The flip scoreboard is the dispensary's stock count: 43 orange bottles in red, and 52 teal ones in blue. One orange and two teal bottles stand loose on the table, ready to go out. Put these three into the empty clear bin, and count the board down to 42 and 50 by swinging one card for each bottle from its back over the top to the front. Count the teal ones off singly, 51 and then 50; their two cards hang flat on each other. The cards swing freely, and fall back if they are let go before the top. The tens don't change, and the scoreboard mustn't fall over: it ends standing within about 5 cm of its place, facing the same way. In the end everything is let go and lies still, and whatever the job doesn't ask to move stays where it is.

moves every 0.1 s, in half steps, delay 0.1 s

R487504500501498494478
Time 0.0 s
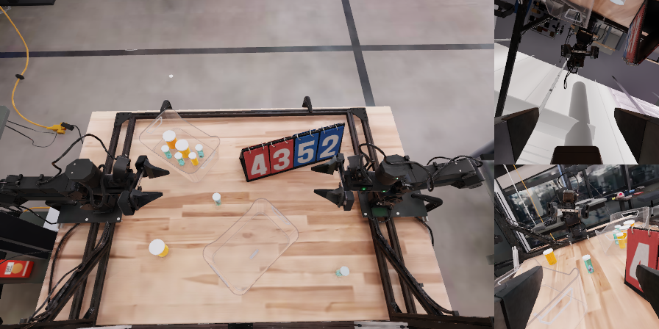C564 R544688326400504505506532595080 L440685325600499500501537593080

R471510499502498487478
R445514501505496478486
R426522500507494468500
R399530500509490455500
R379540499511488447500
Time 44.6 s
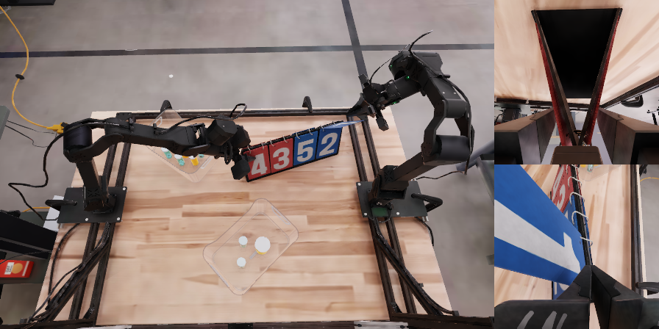C564 R577685379427568495478484596000 L501709361570568522471499596042

R543522508504498496540
R536544518501496507540
R528562521503492517540
R513574518503488524534
R505574516504486527520
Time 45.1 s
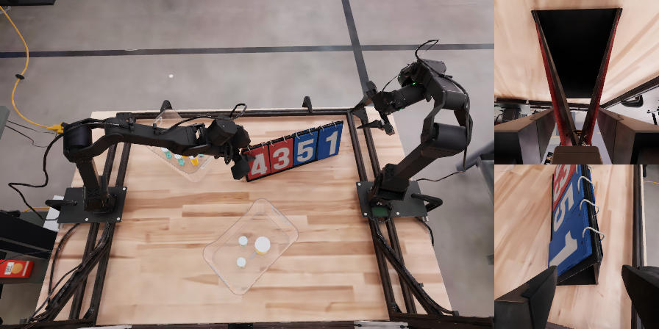C564 R586696382424564494475478594062 L501709361570568522471499596042

R489560508502488523506
R479548501502492519500
R471530494501496512500
R471520490499498506500
R483508494
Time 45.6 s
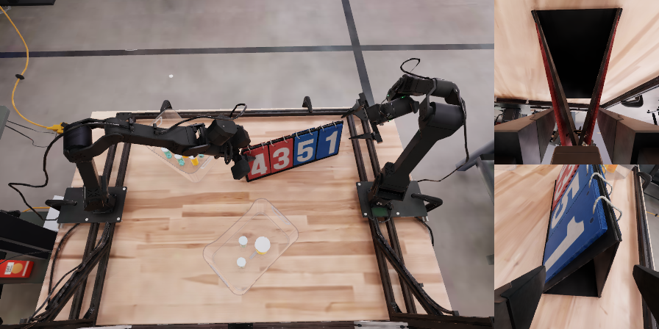C564 R582708383415552490472472592074 L501709361570568522471499596042

R495502497
hold
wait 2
R497504492501500503500
R495508484501502503500
R497510483
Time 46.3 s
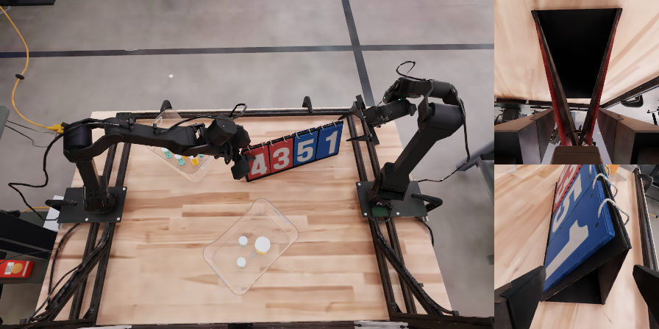C564 R580709381414550489472472592074 L501709361570568522471499596042

R500506487502502501500
R501504489
R500502491
R496502494
R491500495
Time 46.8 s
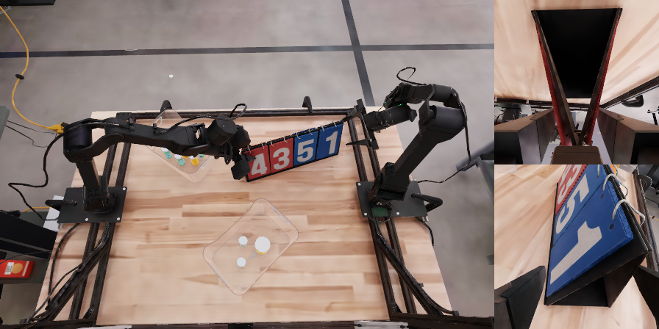C564 R580710379414550491474471592075 L501709361570568522471499596042

R490500497496504500500
R492498498494506499500
R489496499487514503500
R487494500482520504500
R486492502478524504500
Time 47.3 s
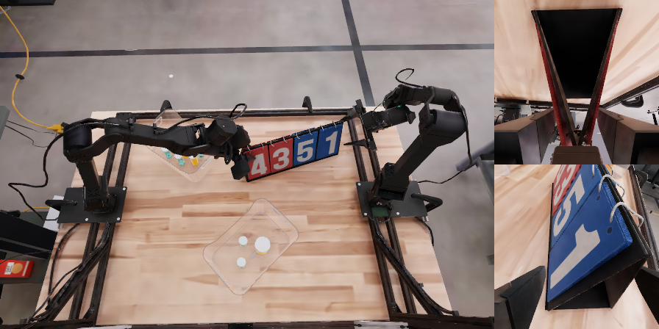C564 R578710379413550495481476595075 L501709361570568522471499596042

R486492502478524504500
R485494503479522505500
R484496505481520506500
R484500510488512505500
R483502512494508504500
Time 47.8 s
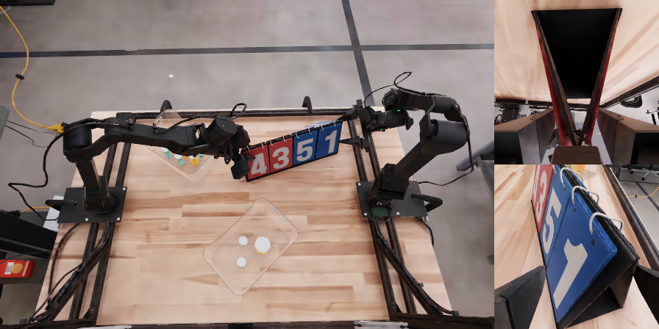C564 R575709380411546504501493600075 L501709361570568522470499596042

R483498512502500501500
R486498511505494498500
R490498506504494497500
hold
hold
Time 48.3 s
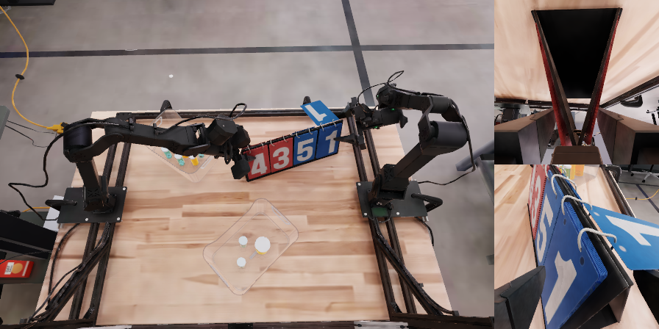C564 R571708382411546503500492600075 L501709361570568522471499596042

hold
hold
R498486513505494498500
R494472524508486497500
R497454523513478491500
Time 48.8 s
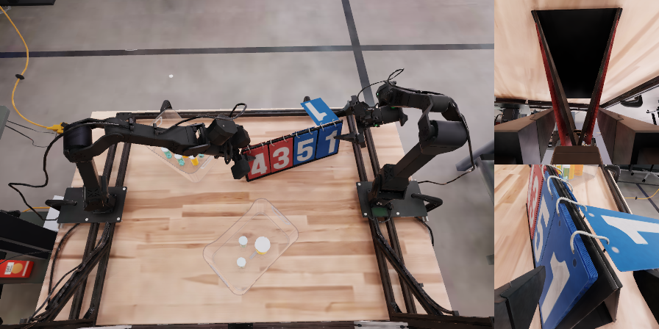C564 R571707384411546502497491600075 L501709361570568522471499596042

R504446513516474486500
R513436497520472479500
R517432484521472472500
R523438464523478469500
R526446448523484467500
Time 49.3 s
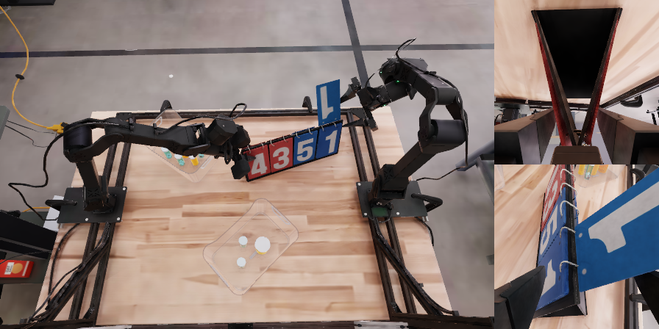C564 R574692384421561491473478594075 L501709361570568522471499596042

R532470438526486466500
R536490433523486467500
R534514441521486477500
R531526453519486485500
R536514482517498488492
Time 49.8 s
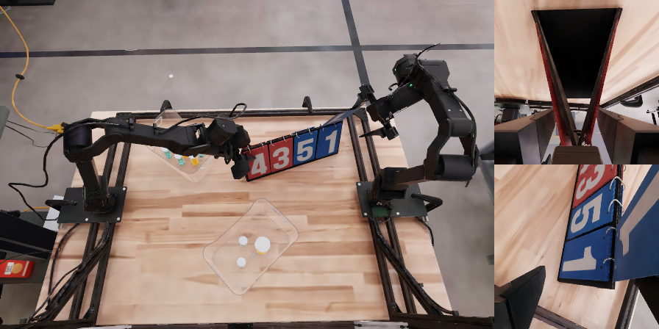C564 R581687370440580497455469584075 L501709361570568522471499596042

R542498510518510487492
R509478540518492487495
R472466560516468486500
R436462564518452487500
R422466557518446487500
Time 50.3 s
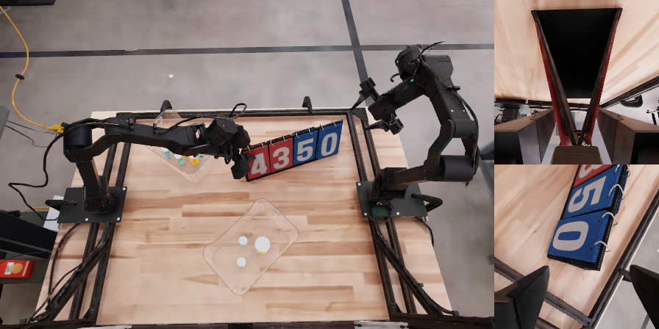C564 R582684377449586503441462572068 L501709361570568522471499596042

R393486522519440485500
R372502491520438483500
R358512471520438483500
R358512471521438486500
R357514468519438485500
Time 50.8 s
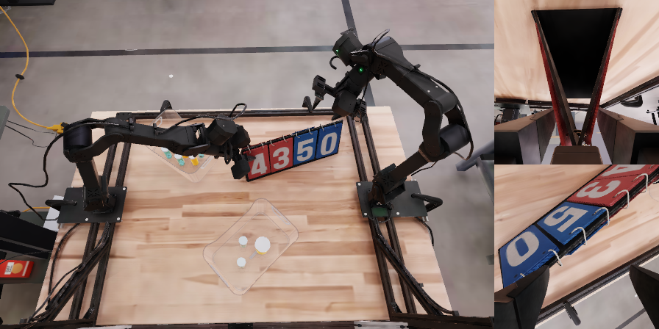C564 R552682379462592494410465525068 L501709361570568522471499596042

R359516469519440485500
R391538485505454480500
R420560498493468478500
R461572511482486478500
R484572514480498478500
